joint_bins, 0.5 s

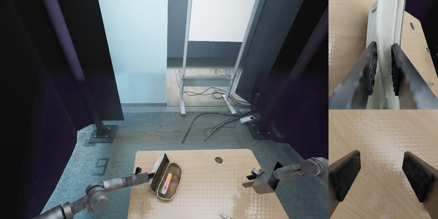R joints 129 -39 -134 -80 75 66 -31, 458 -450 80, 27 32 -91, 70 -71 -4, 50. L joints -93 -78 144 -88 -24 21 -40, 493 56 83, 46 -75 -49, -26 -63 73, 13. Torso joints 215. Base. Camera 58 1 906, 77 -1 -63, -1 -100 0

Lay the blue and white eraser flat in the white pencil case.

129 135 126 142 144 127 92 136 128 128 128 128 128 128 128 23 128 128 128 128
